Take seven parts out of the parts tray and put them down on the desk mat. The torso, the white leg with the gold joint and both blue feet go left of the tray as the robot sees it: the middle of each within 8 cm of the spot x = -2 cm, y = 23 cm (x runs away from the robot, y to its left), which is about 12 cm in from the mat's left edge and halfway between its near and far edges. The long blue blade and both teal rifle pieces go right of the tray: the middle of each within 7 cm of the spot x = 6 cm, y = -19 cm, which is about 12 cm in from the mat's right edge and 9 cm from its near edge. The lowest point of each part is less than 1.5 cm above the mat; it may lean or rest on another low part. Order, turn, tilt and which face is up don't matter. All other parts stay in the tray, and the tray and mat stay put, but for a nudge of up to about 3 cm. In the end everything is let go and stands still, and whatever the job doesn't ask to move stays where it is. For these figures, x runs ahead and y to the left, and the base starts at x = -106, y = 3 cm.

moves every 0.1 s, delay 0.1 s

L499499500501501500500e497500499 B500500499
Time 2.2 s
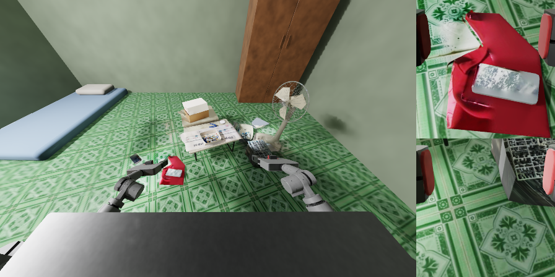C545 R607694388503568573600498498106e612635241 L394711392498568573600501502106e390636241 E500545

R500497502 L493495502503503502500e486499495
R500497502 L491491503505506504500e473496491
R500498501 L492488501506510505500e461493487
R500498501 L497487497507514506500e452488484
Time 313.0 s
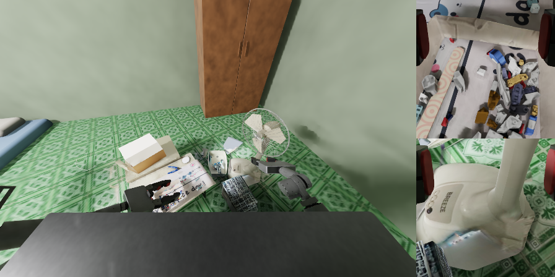C545 R607699390503568573600498498106e612633241 L436712337562557553565499424106e336590259 E500545

L503501497
L503501497500499500500
L503500498500498500500
L503500498
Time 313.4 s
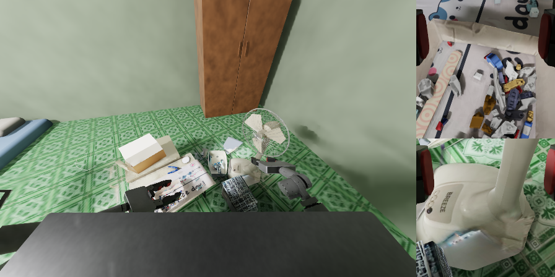C545 R607699390503568573600498498106e612633241 L437712337561557555567499426106e336592257 E500545

L501501499
L500503500
L500504500
L500504500
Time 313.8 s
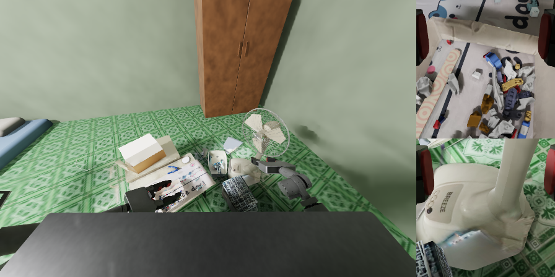C545 R607699390503568573600498498106e612633241 L437713337560557555568499427106e336593256 E500545

L500503500
hold
hold
hold
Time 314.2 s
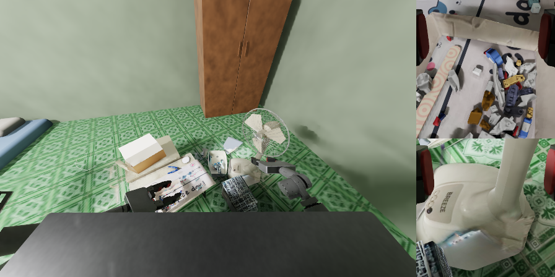C545 R607699390503568573600498498106e612633241 L437714337560557555568499427106e337593256 E500545

hold
L502500505503500503500
L504501511505501507500
L504502510503501506500
L504501511503501506500
L504500513506502507500
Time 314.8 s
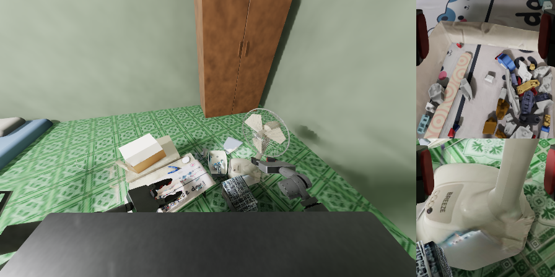C545 R607699390503568573600498498106e612633241 L438714340556559558566510426106e338595257 E500545

L505500512505502506500
L505500512506502506500
L504501513507502507500
L503501511507502506500
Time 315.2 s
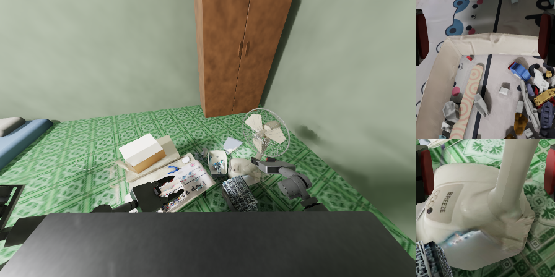C545 R607699390503568573600498498106e612633241 L440714345553559561562523425106e340596262 E500545

L501505506503501503500
L500510502
L501512500
L501507500
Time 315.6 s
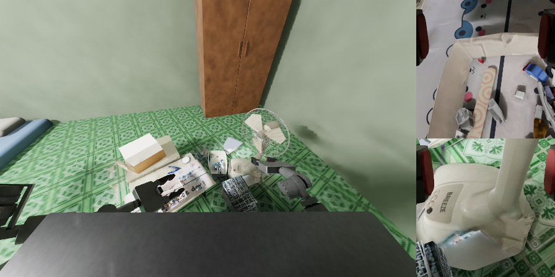C545 R607699390503568573600498498106e612633241 L440717348551558563560529425106e343598263 E500545

L500506500
L500508500
L500508500
L500506500
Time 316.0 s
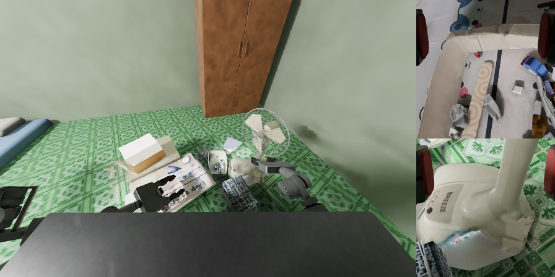C545 R607699390503568573600498498106e612633241 L440720348551559563560529425106e344601263 E500545

L500506501
L499506501
L499504500
L498503500
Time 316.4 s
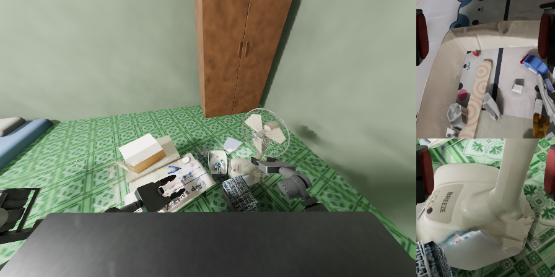C545 R607699390503568573600498498106e612633241 L441721350551558563561528426106e346603262 E500545

L498502501
L497502502
L497501502
L497500501
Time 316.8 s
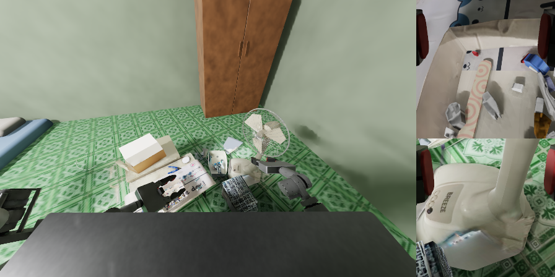C545 R607699390503568573600498498106e612633241 L441722350552558563560528425106e346603262 E500545

L497500501
L497500502
L498500502
L498500501
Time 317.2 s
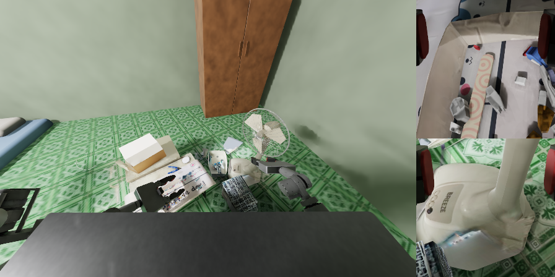C545 R607699390503568573600498498106e612633241 L439722350552558563560528425106e345603262 E500545

L498499502
L497499502
L497499502
L498500502
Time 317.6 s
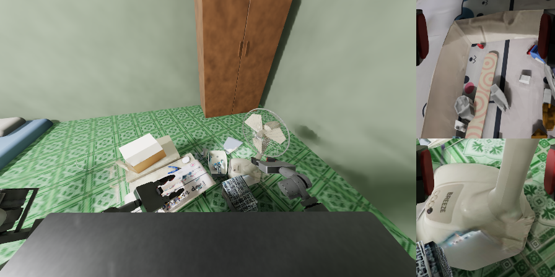C545 R607699390503568573600498498106e612633241 L438722351552558563560528425106e345602262 E500545

L498500502
L497499502
L498500501
hold
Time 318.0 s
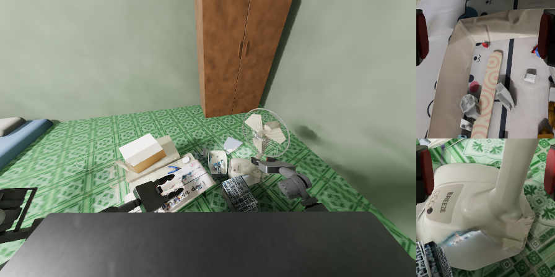C545 R607699390503568573600498498106e612633241 L437722351551558563560528425106e345602262 E500545

hold
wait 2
L502498498
L505496496
L507498495
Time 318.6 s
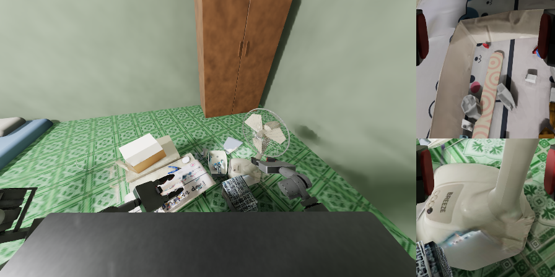C545 R607699390503568573600498498106e612633241 L438721351552558563559528425106e345602262 E500545

L507500494
L507500494
L505504496
L503506498
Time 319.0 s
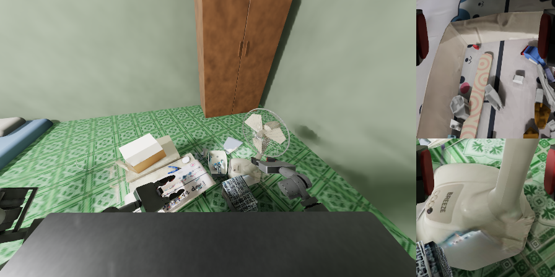C545 R607699390503568573600498498106e612633241 L440721349551559563559528425106e345602262 E500545

L502504499
L500503500
L498503502
L497502502
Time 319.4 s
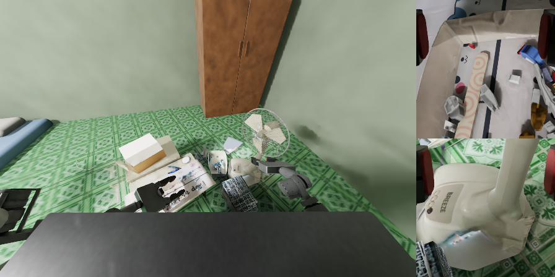C545 R607699390503568573600498498106e612633241 L440723349551559563560528425106e346603262 E500545

L497501503
L497501503
L498500501
L498500501
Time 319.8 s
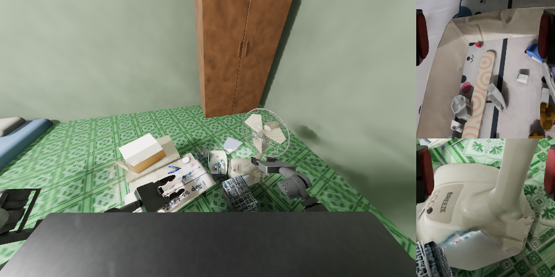C545 R607699390503568573600498498106e612633241 L439723350551558563560528425106e346603262 E500545

L498500502
L498500502
L497500502
L497500502
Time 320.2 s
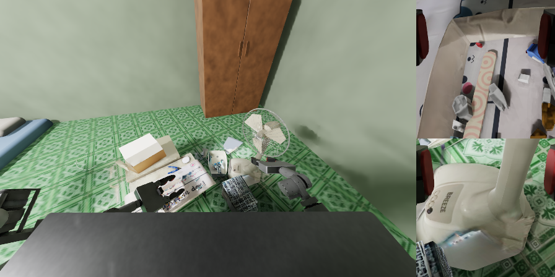C545 R607699390503568573600498498106e612633241 L439723351552558563560528425106e346603262 E500545

L497500502
L497500502
L497500502
L498500502
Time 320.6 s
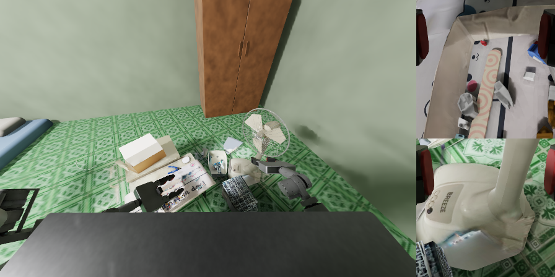C545 R607699390503568573600498498106e612633241 L438723351552558563560528425106e345603262 E500545

L498501502
L498501501
L498500501
hold
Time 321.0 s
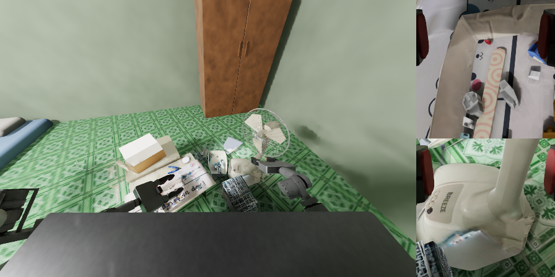C545 R607699390503568573600498498106e612633241 L437723352552558563560528425106e345603262 E500545

hold
hold
hold
L499500501
L498500502
